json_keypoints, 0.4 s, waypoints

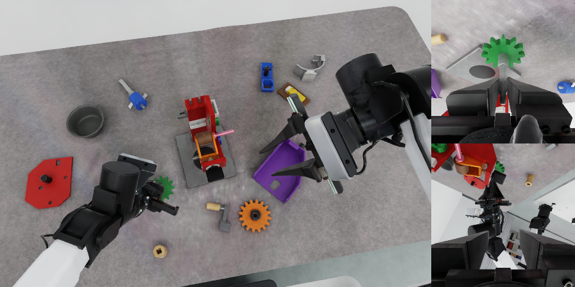R 300 -118 301, -6 82 -56, -89 -30 -35, 40. L 344 108 115, 46 -32 -83, 56 83 -1, 10. Camera 162 1 748, 38 -6 -92, -16 -99 0
{"right": {"points": [307.0, -217.0, 368.5, 326.9, -109.3, 311.1, 273.6, -127.1, 290.4]}, "left": {"points": [289.2, 145.8, 214.3, 352.6, 120.1, 114.5, 336.1, 95.5, 114.8]}}

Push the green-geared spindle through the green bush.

{"right": {"points": [307.3, -217.0, 368.5, 327.4, -109.1, 311.3, 273.5, -127.2, 290.3]}, "left": {"points": [212.0, 149.0, 246.3, 294.0, 87.7, 182.9, 282.1, 71.9, 186.0]}}
